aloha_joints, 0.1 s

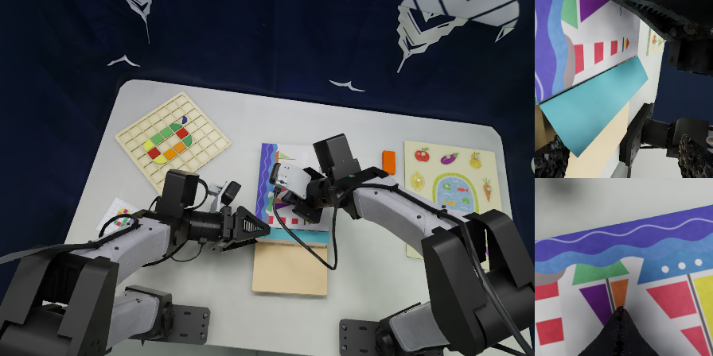R joints 27 94 46 -17 -28 -45, 271 -9 48, 13 57 -81, 98 -22 0, 0. L joints -8 77 18 -4 64 -31, 180 48 79, 6 -92 -39, 4 -39 92, 70. Camera -13 22 793, 41 2 -91, 8 -100 1
[-0.148, 1.343, 0.318, -0.063, 1.110, -0.535, 0.74, 0.464, 1.645, 0.804, -0.303, -0.481, -0.787, 0.00]

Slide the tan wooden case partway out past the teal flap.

[-0.049, 1.349, 0.375, -0.322, 1.058, -0.301, 0.73, 0.420, 1.549, 0.843, -0.474, -0.484, -0.837, 0.00]
